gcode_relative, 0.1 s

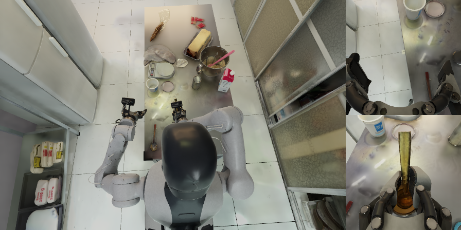R 500 -16 132, 89 16 -42, 17 -98 0, 14. L 459 246 233, 81 -11 -58, -15 -99 -2, 121. Camera 13 34 1182, 38 -2 -93, -6 -100 -1

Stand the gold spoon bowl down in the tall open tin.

T1 G91 G1 X0.2 Y1.1 Z1.0 A0.3 B-0.1 C0.0 S0.0
